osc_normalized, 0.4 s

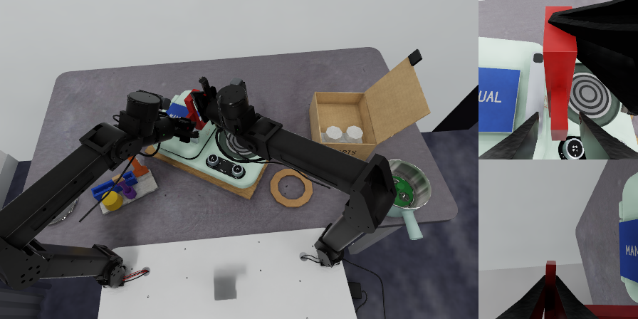R 377 34 305, 77 61 -21, -16 -14 -98, 8. L 327 59 257, 61 -52 -60, -51 -83 21, 34. Camera -146 -44 865, 50 -3 -87, -9 -100 -1

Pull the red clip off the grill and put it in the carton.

[0.001, 0.000, -0.006, -0.007, 0.003, -0.004, 1.00, -0.088, 0.077, 0.085, 0.004, 0.001, 0.000, 0.20]
